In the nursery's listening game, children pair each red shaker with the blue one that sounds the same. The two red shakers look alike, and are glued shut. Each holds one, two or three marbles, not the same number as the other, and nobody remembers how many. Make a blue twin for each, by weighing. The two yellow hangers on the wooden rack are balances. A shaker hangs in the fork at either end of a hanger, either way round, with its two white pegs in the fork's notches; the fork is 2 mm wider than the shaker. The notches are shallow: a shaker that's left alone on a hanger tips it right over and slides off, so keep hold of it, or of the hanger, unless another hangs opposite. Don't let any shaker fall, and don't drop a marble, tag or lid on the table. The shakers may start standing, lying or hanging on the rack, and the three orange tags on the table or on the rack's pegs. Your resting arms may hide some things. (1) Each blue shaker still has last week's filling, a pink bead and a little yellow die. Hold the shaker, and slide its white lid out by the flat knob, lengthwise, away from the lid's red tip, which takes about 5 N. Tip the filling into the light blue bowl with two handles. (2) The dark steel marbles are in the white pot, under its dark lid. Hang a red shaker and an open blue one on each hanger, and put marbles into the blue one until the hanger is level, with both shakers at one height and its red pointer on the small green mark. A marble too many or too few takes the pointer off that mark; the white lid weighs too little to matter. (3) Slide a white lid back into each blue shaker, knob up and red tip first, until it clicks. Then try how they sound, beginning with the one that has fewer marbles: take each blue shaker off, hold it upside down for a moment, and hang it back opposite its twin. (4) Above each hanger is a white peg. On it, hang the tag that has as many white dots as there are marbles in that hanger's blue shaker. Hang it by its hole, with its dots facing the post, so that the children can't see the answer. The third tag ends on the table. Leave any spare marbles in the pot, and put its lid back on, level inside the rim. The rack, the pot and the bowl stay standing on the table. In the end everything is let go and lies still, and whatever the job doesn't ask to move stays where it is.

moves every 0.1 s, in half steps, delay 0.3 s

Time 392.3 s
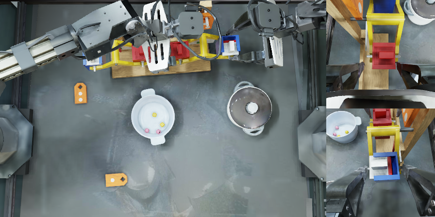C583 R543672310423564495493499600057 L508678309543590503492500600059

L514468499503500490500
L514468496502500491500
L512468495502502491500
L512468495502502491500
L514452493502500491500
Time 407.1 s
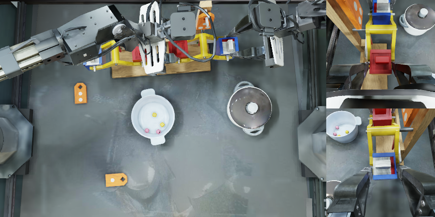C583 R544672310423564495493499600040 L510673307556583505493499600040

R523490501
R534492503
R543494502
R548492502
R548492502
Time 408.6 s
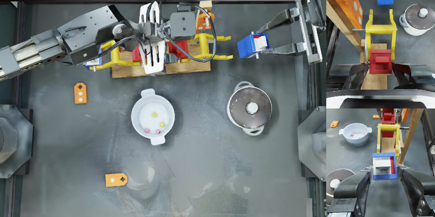C583 R559664309410541487484497599040 L510673307556583505493499600040

R497458503492506546490
R499458504492506546490
R498458506491506548490
R498460506490506546490
R498462506490506546490
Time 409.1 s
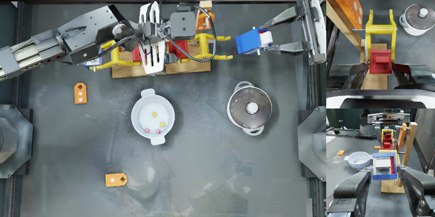C583 R558656309401508486486496599040 L510673307556583505493499600040

R495464503491506545490
R493468499491504545490
R491474498489504543490
R491480498489502541490
R491486495489502535490
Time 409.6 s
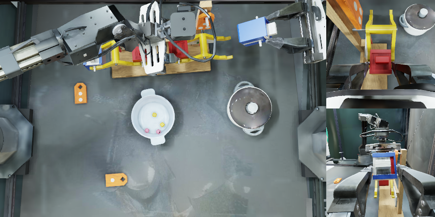C583 R557649311403477491491496600040 L510673307556583505493499600040

R495492496455480517490
R498498496421458501490
R503500497403446494490
R503500497403444494490
R504498498403444494490
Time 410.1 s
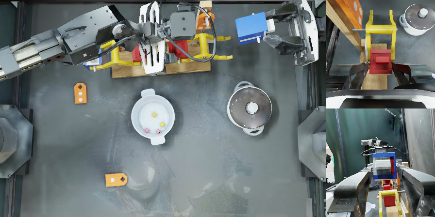C583 R554645311413452494485515598040 L510673307556583505493499600040

R501496498403444494490
R500496497404442492490
R500498497404442492490
R501498498404442492490
R501498498404442492490
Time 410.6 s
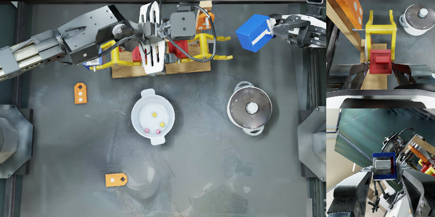C583 R555645310413451495454578542040 L510673307556583505493499600040

R500498497404442492490
R500498494404442492490
R500498494404442492490
R501498496404442492490
R502498494403442494490
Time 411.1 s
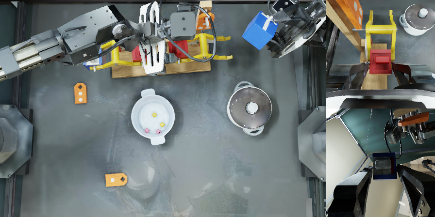C583 R555645311413451494460577451040 L510673307556583505493499600040

R502498494403442494490
R501498493440464496490
R501498493477486499490
R502498491494496500490
R504498493
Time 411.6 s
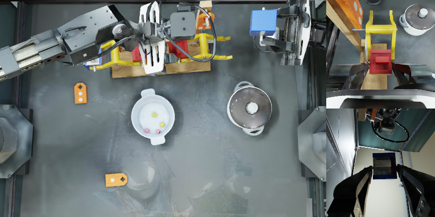C583 R555644312414450493497519402040 L510673307556583505493499600040

R502498494
R501498493
R502498494
R502498494
R502498494
R502498494
R502498494
R502498494
R502498494
R501498496
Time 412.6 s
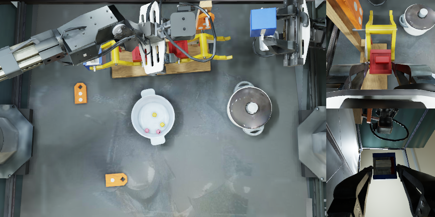C583 R555644312414450493500513401040 L510673307556583505493499600040

hold
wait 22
R500500500540524502490
R502500501580548508490
R500500500603560509490
R500498503607562510490
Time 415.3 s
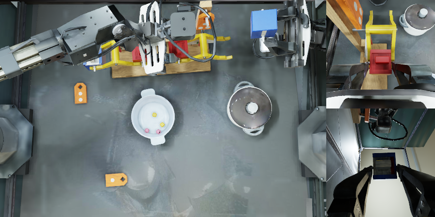C583 R555644311414450493499516401040 L510673307556583505493499600040

R502498504607564510490
R502498507609564511490
R502498507609564511490
R504496508610566509490
R504494508612566511490
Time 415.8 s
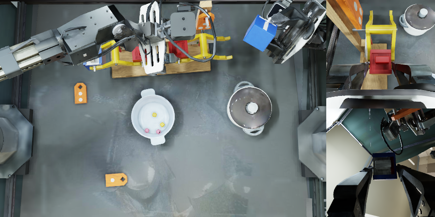C583 R555645309413450493462574444040 L510673307556583505493499600040

R504496508612566511490
R504498508609566511490
R504498508609566511490
R505494510571538500490
R505492512533514489490
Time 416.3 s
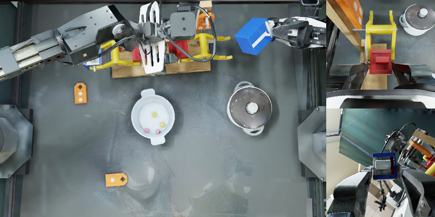C583 R554645309413451493455573551040 L510673307556583505493499600040

R501492514519500477490
R497492513520496470490
R491494511523496464490
R489496507527496462490
R488500505528496461490
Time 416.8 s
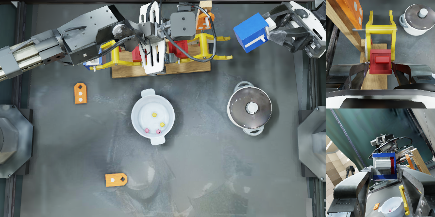C583 R554644310409459490470545584040 L510673307556583505493499600040

R488504505528498461490
R486504504530498462490
R486506504531498463490
R485506503533498465490
R483506499533498465490
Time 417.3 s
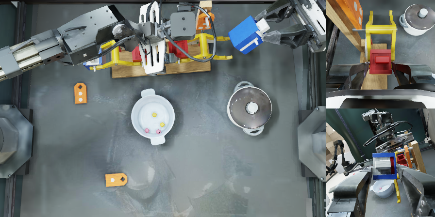C583 R551644309402490480478537590040 L510673307556583505493499600040

R484504500534500466490
R485504503534500466490
R486502507536502467490
R485504508536502467490
R487500510537504469490
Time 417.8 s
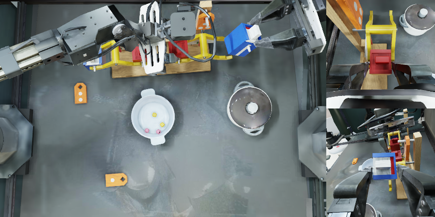C583 R549647307405522479484521597040 L510673307556583505493499600040

R487500510537506471490
R488498514539506473490
R487498515539508473490
R487498518536512476490
R486498517535512477490
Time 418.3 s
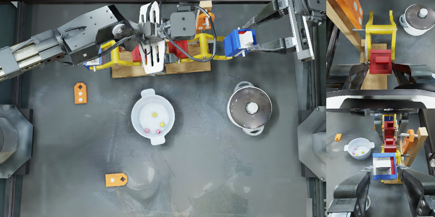C583 R547649306413548488487501599040 L510673307556583505493499600040

R487498518528514482490
R489500517523514485490
R490508515514510493490
R491512513508506499490
R494516513
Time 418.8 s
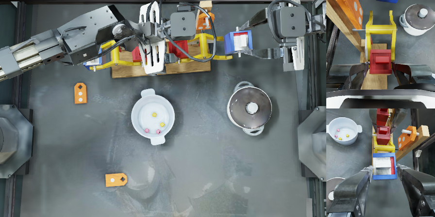C583 R545651306426567508491478597040 L510673307556583505493499600040

R492508512
R492506512
R491508511
R491514511
R491514511
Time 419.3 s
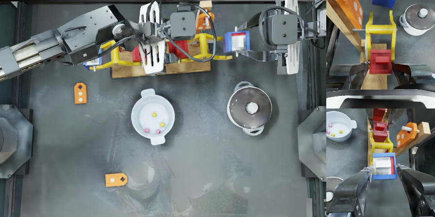C583 R545653307428568513493474596040 L510673307556583505493499600040

R492510509
R492506512
R492504512
R494502510
R494502510
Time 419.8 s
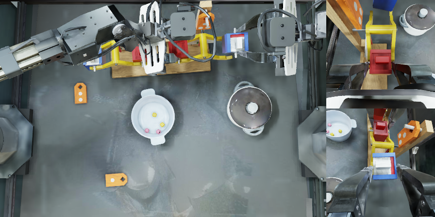C583 R545655306427567513493474596040 L510673307556583505493499600040

R494502510
R494502510
R492502512
R494502510
R495500509
R495500509
R495500509
R495500509
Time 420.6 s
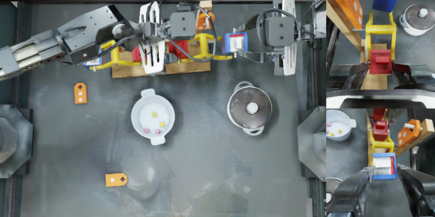C583 R544656307427567513493474596040 L510673307556583505493499600040

R495500509
R495500509
R495498509
R495498509
R496496507
R496496507
R496496507
R496496507
R496496507
R496496507
R496496507
R496496507
R495500509
R492506512502498501490
R494510510
R498512509
R499510507
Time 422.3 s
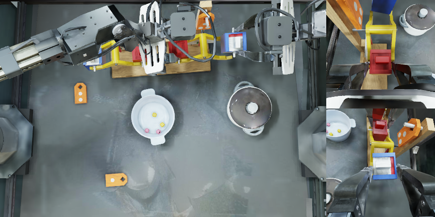C583 R544657307427568513493474596040 L511673307556583505493499600040

R500514506
R502518507
R502518504
R502512504
R502506504
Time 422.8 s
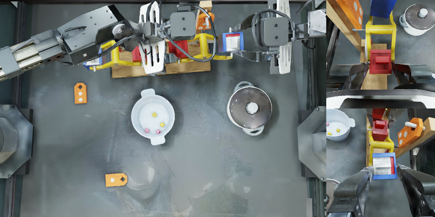C583 R543659308427567513492473596040 L511673307556583505493499600040

R503504503
R503504503
R502504504
R502504504
R502504504
R503504503
R503504503
R502502504
R502502504
R502502504
R502502504
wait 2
R506504500498502499490
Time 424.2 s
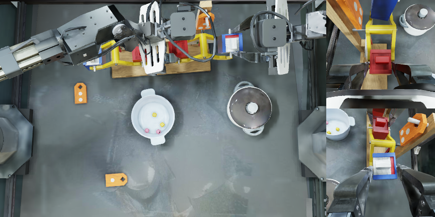C583 R543660308427567513492474596040 L511673307556583505493499600040

R508508496494502498490
R508508496491502498490
R504508498486502498490
R503510503486502498490
R500506506487502500490
R495502506487500500490
R495504506487500500490
R495502506487500500490
